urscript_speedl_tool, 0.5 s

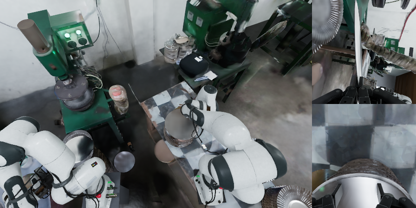R 253 1062 513, -7 100 1, 47 4 -88, 65. L -534 1096 224, 60 21 77, 0 -97 26, 2. Camera 1211, 0 86 51, 100 0 0

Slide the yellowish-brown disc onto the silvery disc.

speedl(in_tool([0.000, -0.001, 0.000, 0.00, 0.00, 0.00]), a=5) # right
rq_move(71) # right
speedl(in_tool([0.043, -0.016, -0.104, 0.00, 0.34, -0.08]), a=5) # left
rq_move(255) # left
